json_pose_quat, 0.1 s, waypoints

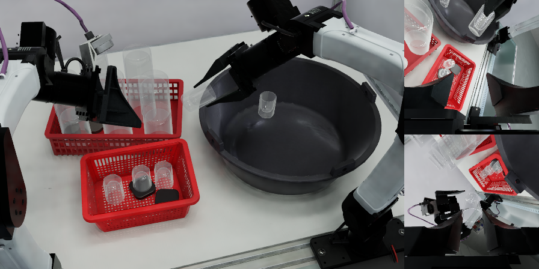R 264 -56 243, 26 72 -65, -62 -39 -68, 40. L 247 103 228, 2 -90 -43, -76 -30 58, 75. Camera -434 140 885, 67 -18 -72, -26 -97 0
{"right": {"position": [0.264, -0.056, 0.243], "rotation": [0.419, -0.835, 0.356, 0.025], "gripper": 0.040}, "left": {"position": [0.247, 0.103, 0.228], "rotation": [0.480, 0.771, -0.349, 0.230], "gripper": 0.075}}

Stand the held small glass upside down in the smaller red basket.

{"right": {"position": [0.266, -0.030, 0.295], "rotation": [0.550, -0.784, 0.286, 0.040], "gripper": 0.000}, "left": {"position": [0.249, 0.086, 0.265], "rotation": [0.566, 0.741, -0.251, 0.262]}}
